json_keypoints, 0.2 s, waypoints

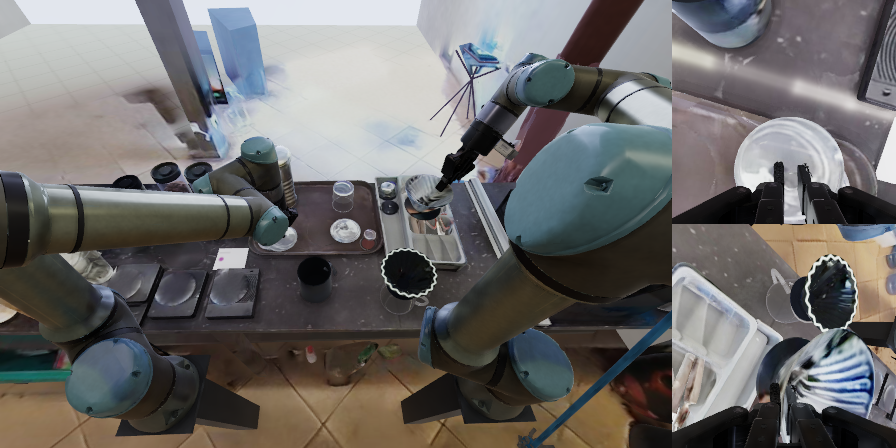R 418 -306 272, -27 46 -85, -43 73 53, 6. L 411 149 90, 0 0 -100, -27 96 0, 13. Camera -106 -4 772, 63 -3 -78, -3 -100 1
{"right": {"points": [449.5, -361.1, 374.0, 423.2, -315.2, 265.5, 412.2, -296.2, 279.3]}, "left": {"points": [411.0, 148.8, 210.3, 406.9, 164.6, 90.2, 415.9, 132.6, 90.3]}}

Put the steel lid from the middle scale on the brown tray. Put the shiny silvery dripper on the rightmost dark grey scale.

{"right": {"points": [467.7, -401.3, 381.4, 440.0, -353.6, 274.4, 431.4, -338.8, 285.1]}, "left": {"points": [443.7, 83.0, 202.2, 441.5, 92.6, 82.2, 446.9, 73.3, 82.2]}}
